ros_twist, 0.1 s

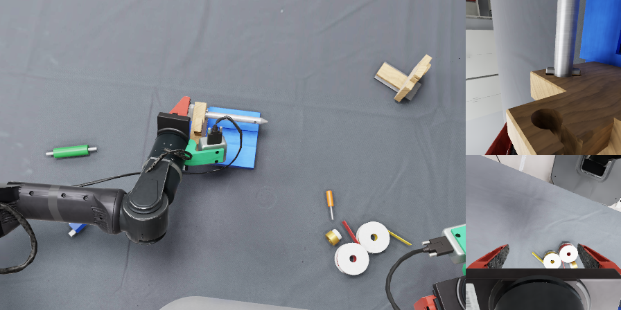R 194 -266 194, -11 1 -99, -32 95 4, 98. L 464 151 77, 82 -9 -57, -57 3 -82, 45. Camera 206 41 921, 22 2 -97, 9 -100 0

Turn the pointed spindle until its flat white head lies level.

right_twist: {linear: {x: 0.000, y: 0.000, z: 0.000}, angular: {x: 0.00, y: 0.00, z: 0.00}}
right_gripper: {position: 0.098}
left_twist: {linear: {x: -0.001, y: -0.006, z: 0.001}, angular: {x: 0.00, y: 0.00, z: 0.00}}
left_gripper: {position: 0.045}
